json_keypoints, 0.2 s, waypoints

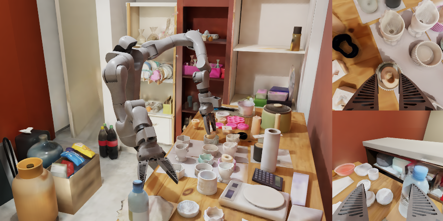R 177 -737 203, 52 -73 -44, -81 -58 0, 119. L 235 71 80, 24 -8 -97, -34 -94 0, 58. Base. Camera 478 -1609 821, -28 90 -34, 95 30 0
{"right": {"points": [114.6, -649.3, 255.1, 233.8, -696.5, 202.7, 121.1, -777.3, 202.5]}, "left": {"points": [207.0, 80.6, 196.3, 222.2, 34.1, 80.1, 248.7, 107.0, 80.3]}, "base": [0.0, 0.0, 0.000]}

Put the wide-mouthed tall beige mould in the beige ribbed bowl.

{"right": {"points": [114.5, -649.1, 255.1, 233.7, -696.3, 202.5, 121.0, -777.1, 202.4]}, "left": {"points": [195.3, 94.3, 221.6, 209.7, 47.7, 105.4, 237.1, 120.1, 105.5]}, "base": [-0.1, 0.1, 0.000]}
